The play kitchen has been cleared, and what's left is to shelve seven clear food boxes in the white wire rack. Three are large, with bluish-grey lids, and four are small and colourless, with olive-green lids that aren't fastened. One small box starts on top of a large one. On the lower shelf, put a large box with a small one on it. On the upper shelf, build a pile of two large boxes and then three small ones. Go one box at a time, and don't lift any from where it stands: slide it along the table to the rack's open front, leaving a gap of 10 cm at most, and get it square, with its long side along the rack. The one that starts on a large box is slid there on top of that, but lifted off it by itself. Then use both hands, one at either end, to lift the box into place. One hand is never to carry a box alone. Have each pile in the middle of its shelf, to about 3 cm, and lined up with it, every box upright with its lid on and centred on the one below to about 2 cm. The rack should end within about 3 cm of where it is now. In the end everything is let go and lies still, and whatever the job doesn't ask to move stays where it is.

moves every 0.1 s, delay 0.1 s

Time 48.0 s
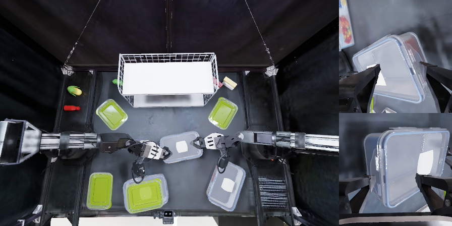C577 R534678255435575490575566511061 L498677243564574480429567521060

R462487540499512506500 L484483569500479493500
R462487536499509506500 L483484561500482493500
R461486533499506506500 L483484554501484494500
R467486522499502506500 L489485539500489495500
R472486513500500506500 L494485526500494495500
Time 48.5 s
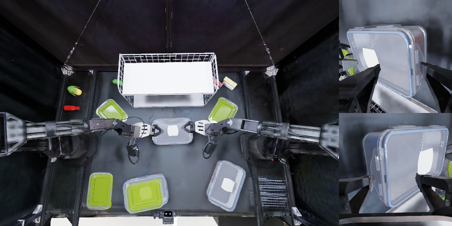C577 R524678271433574500574567499061 L488677266569572495428569505060

R479486504500499505500 L501485513501497495500
R482486500500498505500 L504485508501498496500
R483486497499498505500 L506485504501499496500
R484486497499498504500 L507485504501499496500
R485486497500499504500 L507485505500498495500
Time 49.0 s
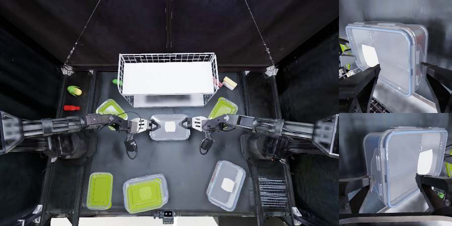C577 R522678274432573500573568499061 L486677271569572497428569504060

R485486496500499504500 L508484504500498495500
R485486496500499505500 L508484504500498495500
R485486496500499505500 L507485504500499496500
R485486496500499504500 L507485504501499496500
R486486495499499504500 L508485504501499495500
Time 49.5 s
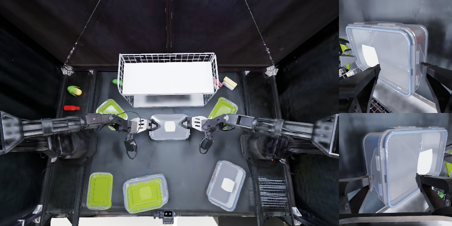C577 R521678275432573500573568499062 L486677271569572497428569503060

R486486495500498504500 L509484504501499495500
R486487495500498504500 L508485504500498496500
R486487496500499505500 L508485504500498496500
R486486496500499505500 L509484504501499495500
R487487495499499504500 L509484504501499495500
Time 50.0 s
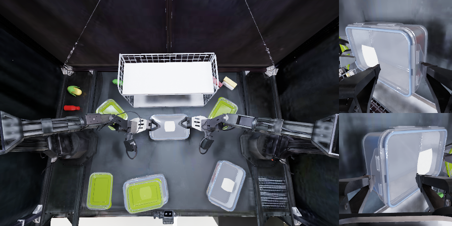C577 R521678275432573500573568499062 L486677271569572497428569503060

R487487494499499504500 L509485504501499495500
R487487494499498504500 L509484503501499495500
R486486494499498504500 L509485503500499496500
R484480492500498505500 L512477504500498494500
R481474492500497507500 L515469505501498493500
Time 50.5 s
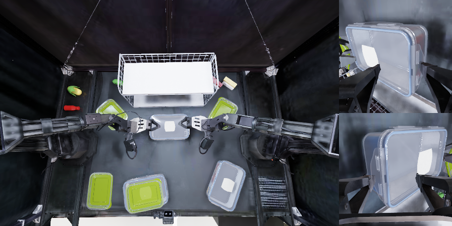C577 R521678275432573500573568499062 L485677271569572497428569503060

R481461493501497507500 L516454506501499492500
R482448494501496507500 L517441506503500491500
R483431495502494508500 L516426507504502490500
R483421498504492508500 L515417508504503490500
R484412498504492508500 L514409508504505490500
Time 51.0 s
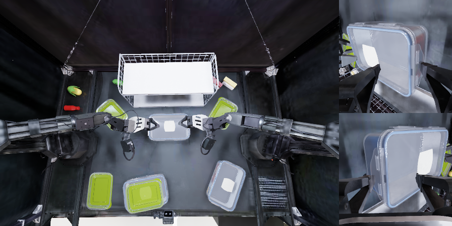C577 R521668274432573496573568498062 L485666270569572494428570501060

R484409496504491509500 L513405508505505490500
R485407497503491509500 L511405506504505490500
R485407497502492509500 L510406504503505490500
R485412504501494509500 L510411509503504491500
R485417509501495508500 L510416513502503492500
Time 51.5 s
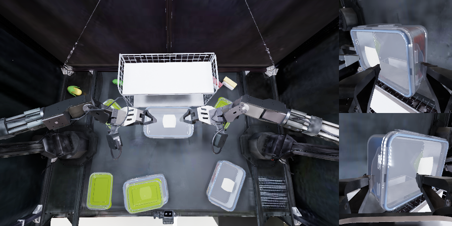C577 R520640274432573489572569507062 L485637272570570489430571508060

R484429520501496508500 L511430524502502492500
R483442526500496508500 L511443532501502492500
R483459537500497508500 L512461542501501493500
R482470540499497508500 L513471546500502492500
R480476543499497508500 L514478548500502492500
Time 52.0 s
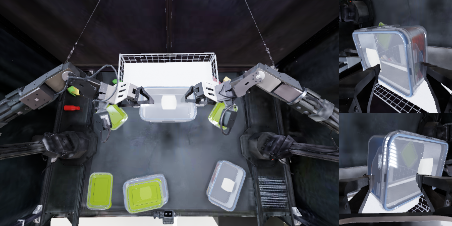C577 R520622290432572488572569511062 L484618286571570489431572511060

R478478542499496508500 L514480548500502493500
R477480536500496509500 L516483543500502493500
R476482531500495509500 L517484537500503493500
R476486520499495508500 L518487527500503492500
R475488511499495508500 L519490518500504492500
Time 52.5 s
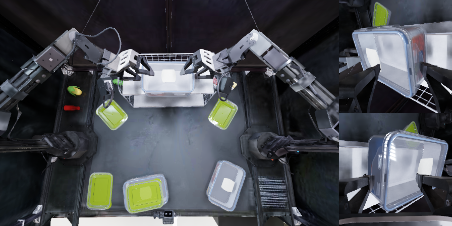C577 R519622314432572488571569511062 L484619310571570489431572511060

R476492500499495508500 L519494506500504492500
R476496491499495508500 L518497498500503493500
R478496487500496507500 L517497493500503494500
R479496485500497507500 L515498491500502494500
R481495484499497506500 L514496490500502494500
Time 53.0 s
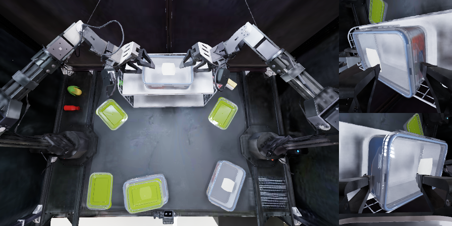C577 R519627321432572488571569511062 L484623318571570489431572511060

R482492485499497506500 L513494490500501495500
R482489484499497506500 L513491490500502495500
R482489484499496506500 L513489490500502495500
R482488484499496506500 L514489489500502495500
R482489483499496505500 L514489489500502495500
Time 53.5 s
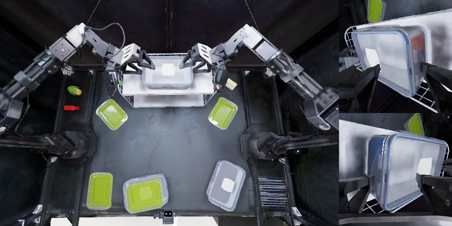C577 R519628322431572489571570511062 L484625318571570490431572511060

R482489484499497505500 L513488489500502495500
R482488483499496505500 L514489489500502495500
R482489483499496505500 L513488489500502495500
R482489483499496505500 L513488489500502495500
R482490483499496505500 L514488488500502495500
R482489483499496505500 L513488489500502495500
R485490486499497505500 L511491491500502495500
R488492491499499504500 L509494493500501496500
R496489494500499504500 L501492496500500497500
R504487497500500503500 L494488498501500497500
R513483496501501505500 L485485497502500497500
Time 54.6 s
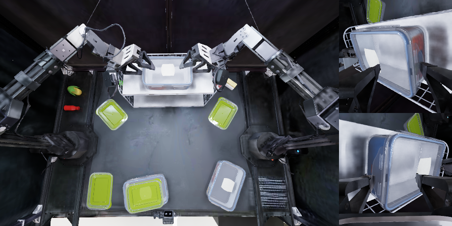C577 R519628322431571488570570510061 L484626318571570489431572511060

R521480496502501507500 L477482498502499497500
R524469492504504515500 L475476493503499498500
R522461487505506522500 L479473486504500499500
R516452476507509530500 L486469478505502501500
R513449469507511534500 L491466473505503501500
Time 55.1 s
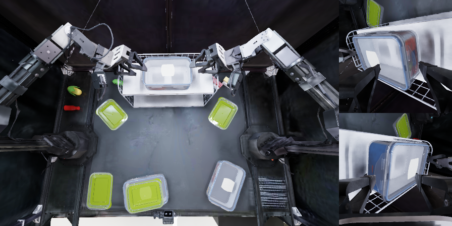C577 R527622319421561492560579511060 L477622315570570489431571513060

R511451457506511536500 L496468469505504502500
R512455449504511537500 L500469468506505501500
R515467441500510536500 L504475468505505502500
R517476433496508535500 L507480467504505503500
R521491431489504531500 L515489467503505503500
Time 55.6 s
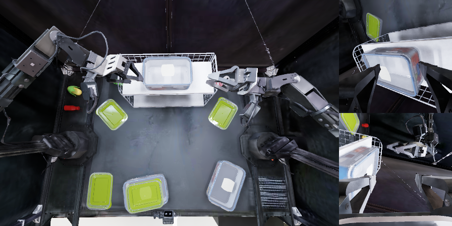C577 R533603299402514510516597517060 L475615303564576488427565520060

R523502430483501527500 L521495467502506503500
R523516432478496521500 L530502466501507503500
R523526432473491517500 L536509466500507504500
R520533437469486510500 L544515462500507503500
R517535442468484505500 L549518460500507502500
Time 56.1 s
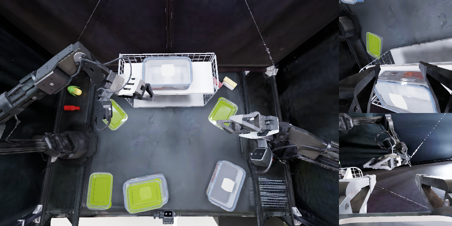C577 R544606264403476509476597493060 L486619286554582481423557529060

R510528463477488500500 L534509473500505499500
R506529466477488496495 L535511472500504498500
R504532464475488492495 L541515468499504498500
R502536452474485488500 L551523456499505498495
R499536451475486484500 L552524450498506497495
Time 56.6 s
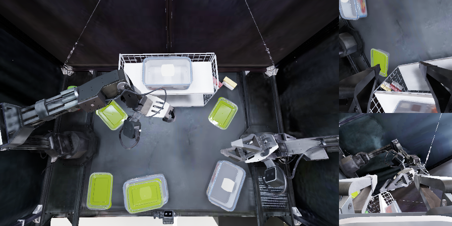C577 R548618245402478497482588456056 L503631271548584475423554535059

R498539456480492479500 L551525449498505495500
R498538458485495477500 L549524450498504494500
R502537456490499474500 L549523448497503493500
R505537455494501473500 L548521446497503492500
R515541455500505471500 L546519446497501490500
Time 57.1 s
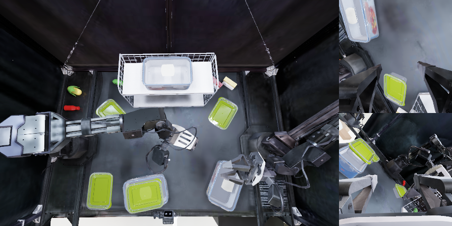C577 R549635225401509488514575436056 L524649248547583469427556539056

R521543456506507469500 L545517445496501489500
R531542460511510469500 L544511448496500488500
R538542463514511470500 L542507452495499487500
R542537470516512473500 L536501459495498487500
R543533475517512476500 L533496465495497488500
